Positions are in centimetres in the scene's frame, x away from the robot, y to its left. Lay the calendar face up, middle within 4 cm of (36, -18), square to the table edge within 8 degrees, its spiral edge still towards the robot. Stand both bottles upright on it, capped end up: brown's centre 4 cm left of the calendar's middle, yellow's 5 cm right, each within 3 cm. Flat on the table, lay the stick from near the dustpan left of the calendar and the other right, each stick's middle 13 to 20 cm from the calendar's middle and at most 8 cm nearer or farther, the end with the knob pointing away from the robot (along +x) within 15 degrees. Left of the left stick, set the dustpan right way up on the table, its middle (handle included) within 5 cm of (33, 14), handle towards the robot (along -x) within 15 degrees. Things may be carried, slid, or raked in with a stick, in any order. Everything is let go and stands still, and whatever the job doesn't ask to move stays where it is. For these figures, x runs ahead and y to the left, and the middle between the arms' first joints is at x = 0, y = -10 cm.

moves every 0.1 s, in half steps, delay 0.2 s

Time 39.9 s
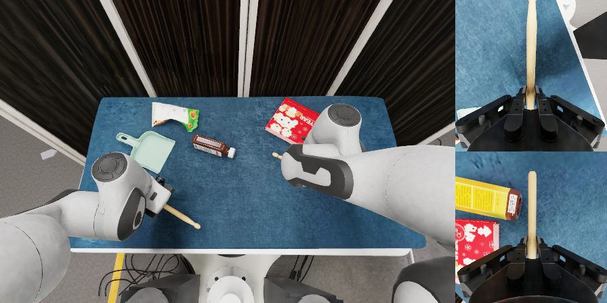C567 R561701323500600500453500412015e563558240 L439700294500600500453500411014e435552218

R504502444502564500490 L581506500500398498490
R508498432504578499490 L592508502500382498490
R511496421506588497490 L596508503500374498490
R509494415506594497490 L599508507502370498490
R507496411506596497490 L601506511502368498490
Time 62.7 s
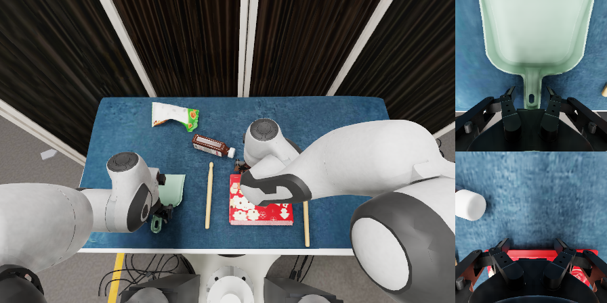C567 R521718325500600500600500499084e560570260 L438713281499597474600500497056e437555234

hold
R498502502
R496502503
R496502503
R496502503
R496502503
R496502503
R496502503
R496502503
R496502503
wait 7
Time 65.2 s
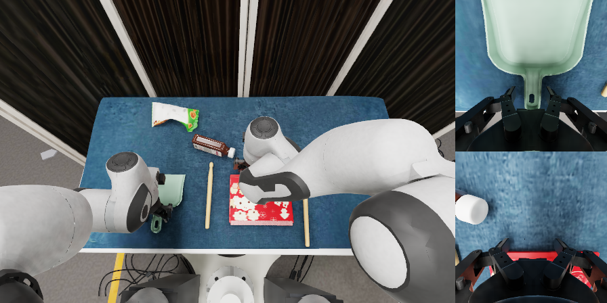C567 R520716327499600499600501498084e561569259 L437711281498597475600501497059e438554231

R594362551489518498500 L587410590489580498500
R639398541482528499500 L611438614488600500500
R666438534476534500500 L620468627484608503500
R677472526472538503500 L620490631480612503500
R677492526471540507500 L619506633477612506500
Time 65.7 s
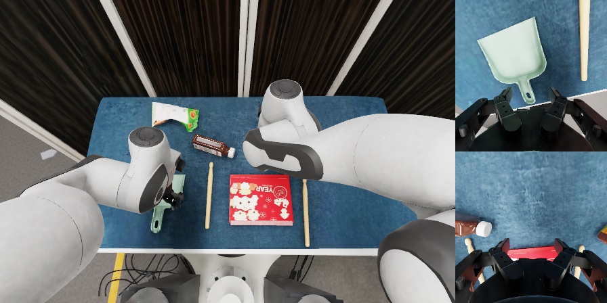C567 R536696337498600492599501484084e565564252 L450695296483596480587506451070e442554226

R672500529471540509500 L617514636475612508500
R666502534472540513500 L616516640475612510500
R663502538472542515500 L616516642478612512500
R662502543474542517500 L614514642480612514500
R654500544476540516500 L607514634484604515500
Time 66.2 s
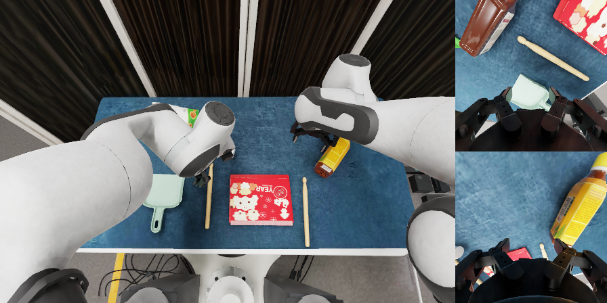C567 R572694341489597477590500457084e577568255 L471692321465594495530506405070e445559244

R646500543476538516500 L597514625486598515500
R610500538482528513500 L572514597488574512500
R577502533486520511500 L549516573488554512500
R537502524491510508500 L524516545490530510500
R509500517495504505500 L508516525489516508500
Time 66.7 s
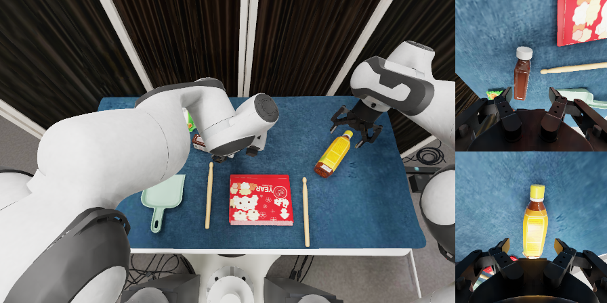C567 R599694346475592469578500438084e588578263 L489692341462591516473505404070e449566257

R498496511 L498514513491506508500
R495492505 L495512507491504508500
R496490503 L495512505491502508500
R498490500 L495512505491502506500
R498494500 L499512504492500503500
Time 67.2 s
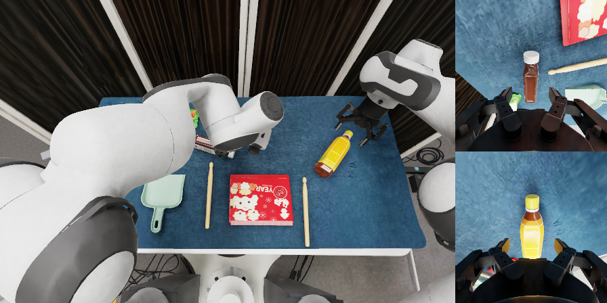C567 R601695349473591468577501437084e591582265 L490692344462591517466504406070e450568259

L501510504
L502506502
hold
hold
L499496496
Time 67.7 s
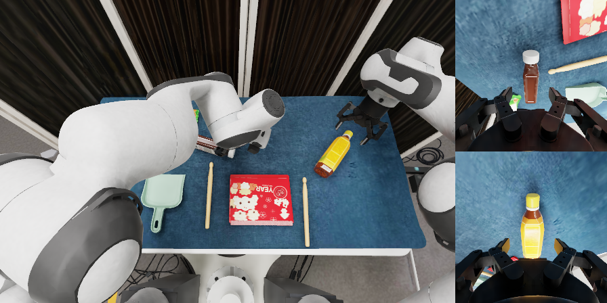C567 R600693349473591467578501437084e591582266 L490694345460591514466500406070e450570262

L497496496
L497496496
L497496496
L497496496
L497496496
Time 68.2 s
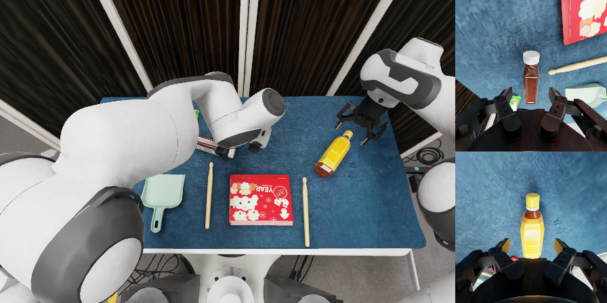C567 R600694348473590467577501437084e591582266 L490694345460591513466499406070e450570262

L498496498
R497512494 L492508499502502500490
R492524489 L486520502502502500490
R481558475 L471554507502502500493
R473590462 L460588513
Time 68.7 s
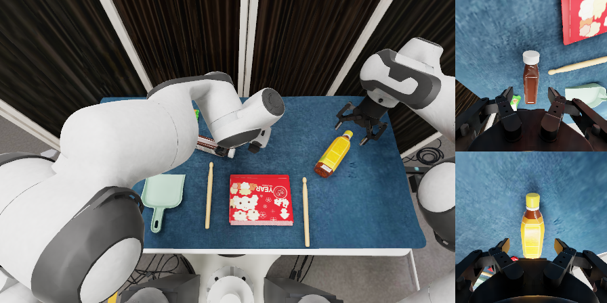C567 R600694348473590467577500436084e591582266 L490694345460591513467499406063e450570263

R470598458 L460602517
R472592458 L466604516
R482566467 L482584513
R490542475 L494562511505500495500
R498520486 L506538511507500495500
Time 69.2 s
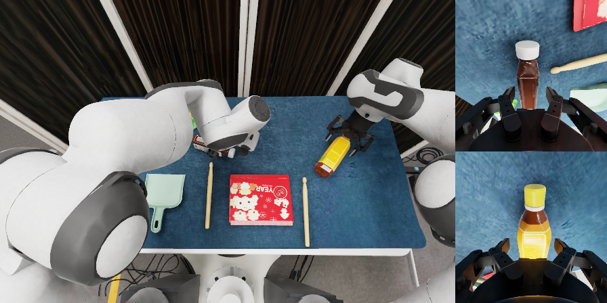C567 R595710343471589466577501436084e591584267 L481707346459590512466497406060e450574267

R503506491 L510524512508500497500
R505502495 L512516512508500497500
R505500493 L512516512508500497500
R505500493503500495460 L512516512508500497460
R505500493503500495460 L510516512508500497460
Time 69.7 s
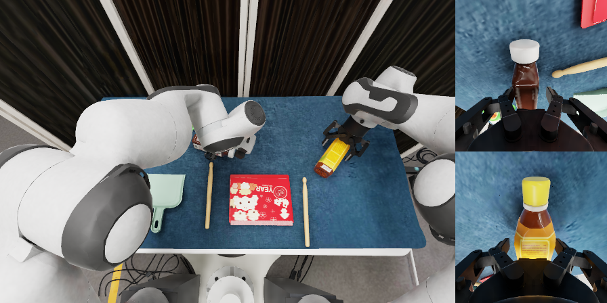C567 R594712342471589466577501436084e592585268 L480710346459590512466497406060e450576269

R505500491501500496460 L510516508505500495460
R505498491502500498460 L507514505504500497460
R503496493502500498460 L503510504500500498463
R501496496500500498460 L502510502500500498464
R501498496500500498460 L502510502500500498464
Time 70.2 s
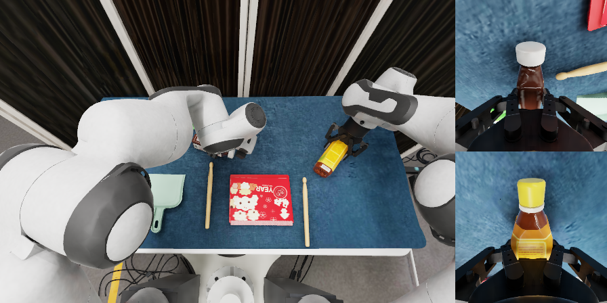C567 R594712341472590467577501436057e592585267 L481711347459590515466500406036e450576269

R501498496498498500460 L502510502
L502510502
L502510502
L502510502
L502510502
R502484500 L502496502
R502472500 L502484502
R502438500 L502450502
R502406500 L502416500
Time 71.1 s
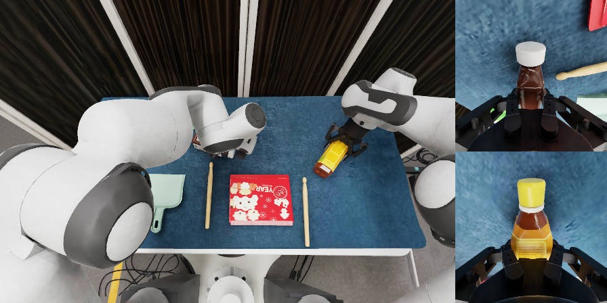C567 R594712341472590467577500436057e591583267 L481711348459590515466500406036e450576269

R500398502 L502404500
R499404504 L495398495
R495432505 L488416490
R490460504 L485436482495502505490
R488480502 L482454479493502505490
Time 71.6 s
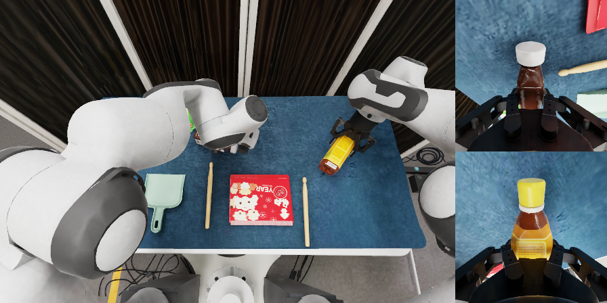C567 R596701341475591467577498437057e589579264 L483704350462591517466503406036e449574267

R486490500501502506490 L481464475493502505490
R486490502501502506490 L481466475493502505490
R490488504 L481466475493500505490
R495488505 L484466480495500505490
R498490502 L490470488
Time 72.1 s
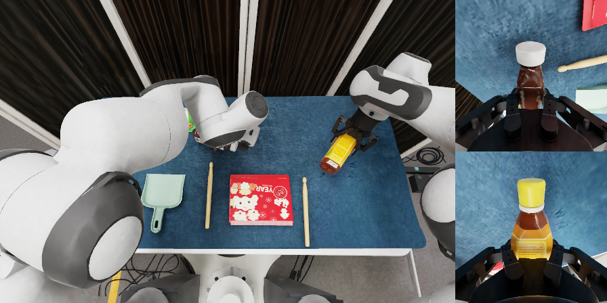C567 R595698340474591467577499436057e588577262 L483701350462591516466502406036e448572265

R500492502 L495480493
R502494502 L497492496
hold
L500508502
L503508504
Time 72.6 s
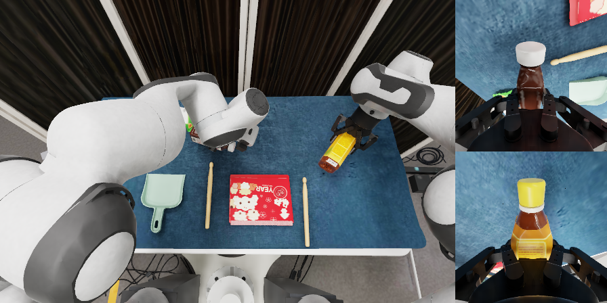C567 R594697341473590467577500436057e588577262 L481696347460591515465500406036e448569262

L503506506
L505506505
L505506505
L505506505
L505506505
L505506505
L505504507
L505502507
L503500508
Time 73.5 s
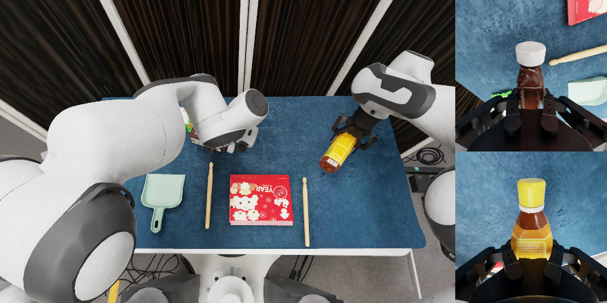C567 R594697341473590467577500436057e588577262 L481697347460591514466499406036e448569262

L503500506
hold
hold
hold
hold
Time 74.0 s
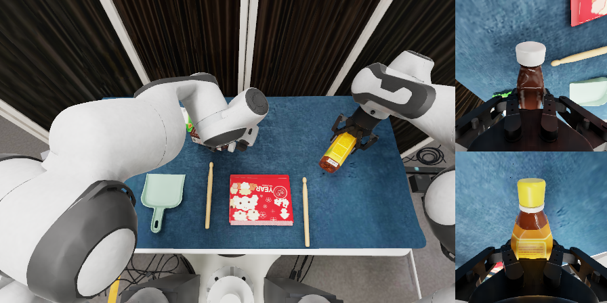C567 R594697341473590467577500436057e588577261 L481697348460591514466500406036e448570263

R496502499502508498490 L503498493499502496490
R491500495505516495490 L506498491499502492490
R479496485512540486490 L514494477495504481490
R469490473518560477490 L520490464491508471490
R460480456520578466490 L525484445485512458490
R453468439519588458490 L526474430483514450490
R447460430516594453490 L526466418480514445490
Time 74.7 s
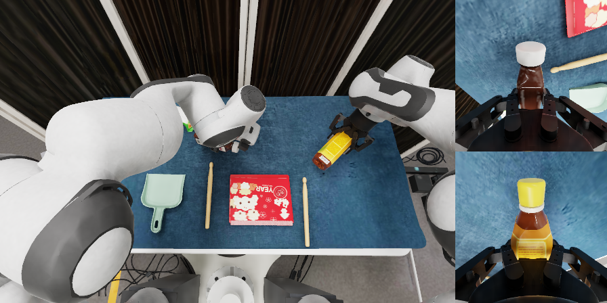C567 R590698342471594480560501420057e585572257 L487698345473596510464500407036e445569261

R444458426513596449490 L527464412482516442490
R447458428511596447490 L527464408479516441490
R456462433507590448490 L527468408479518441490
R473468450507568460490 L513478433489514461490
R474470456505570460490 L513482437489512461490
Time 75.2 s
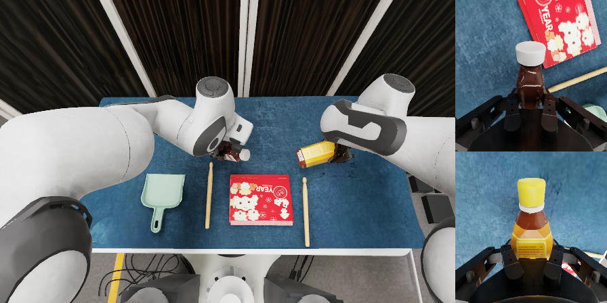C567 R580694334490599494512495401057e573561245 L495693333510599494458499409036e438564255

R476470457503578457490 L522482431486512458490
R470470455496588454490 L533478421479514449490
R459466450490594453490 L533478413474516446490
R453464451484596454490 L535478413470518442490
R452460458480596455490 L542478414467518441490e443520524
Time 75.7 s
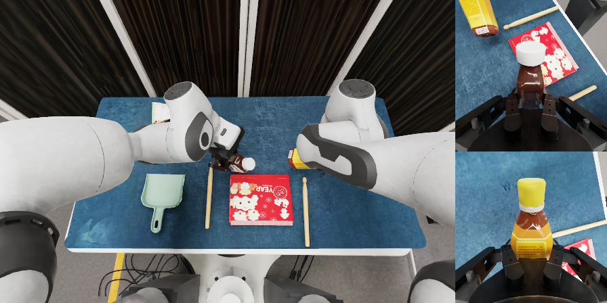C567 R571691324513598486457493410057e565558239 L502689320542588479451502413036e431562252

R455462465475594460490 L548482416465518437490e429538547
R456468471471592464490 L553486418464518435490
R451478476467594471490 L550508426465516441490
R447486477461594476490 L548528437468514445490
R445488477458594483490 L537538459476508457490
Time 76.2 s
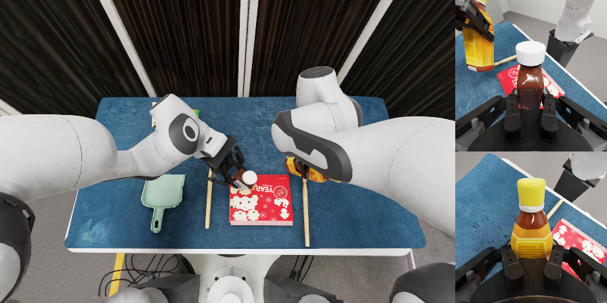C567 R562684314519590461416495447057e562559241 L508687306563566459443503418036e423566256

R447490477457594487490 L526544477482504469490
R447488477456594493490 L519534491488504480490
R449484474455594496490 L514526500494504489490
R450482472454594502490 L510520500499504494490
R450482470455594508490 L506516499
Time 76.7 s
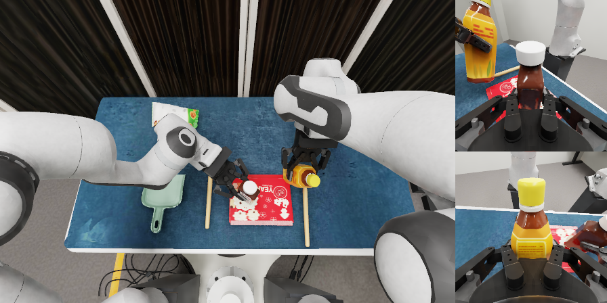C567 R549680306487572432401493511057e565564252 L513695300573546450442504419036e413579268

R452500470457592512490 L504518497
R453518466460590515490 L501520496
R467546465470568511490 L501516496
R478570469477546506490 L501514496
R488568480486526498490 L504510497
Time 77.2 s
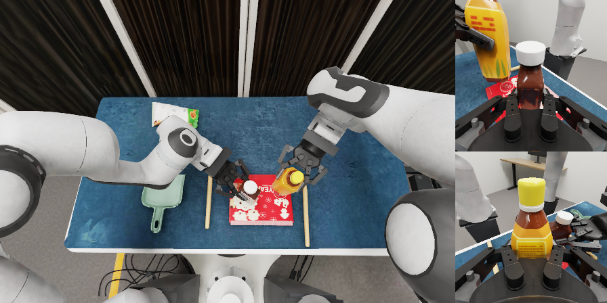C567 R540679302445552434420492560057e570567255 L513696300574545449442504419036e412581271

R492558489491514495490e492516524 L502508498
R495542495495508493490e485512519 L501508496
R500534498499506492490 L501508496
R500522500501504494490 L501508496
R502516498 L502506498
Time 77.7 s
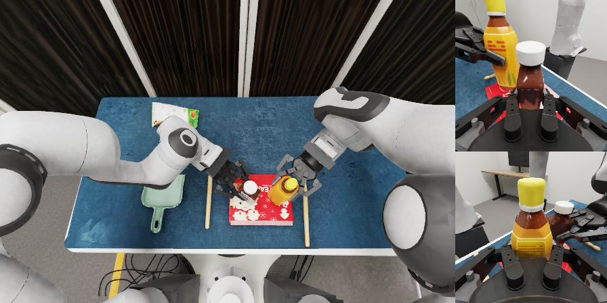C567 R538688299434544439430495572057e572570259 L514697300573545449441505419036e412582271

R504512497
R505512495
R505512495
R505512495
R503510493
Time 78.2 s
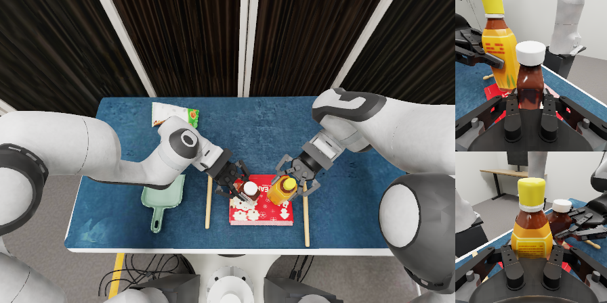C567 R538689300434545440431495572057e571570260 L514698300573545449441505420036e412583272

R501508494
R501506494
R501506494
R501506494
R501506494
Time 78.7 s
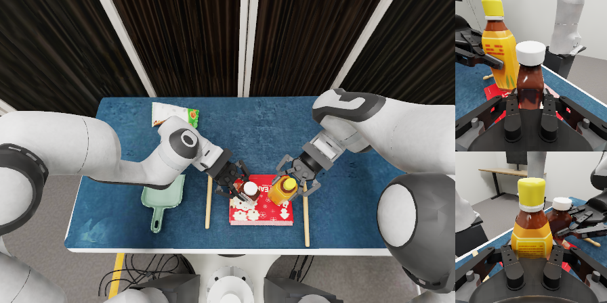C567 R538690300434546441431496573057e570570260 L514698300573545449440505420036e412583272

R501506494
R501506494
R501506494
R501504494
R501504494
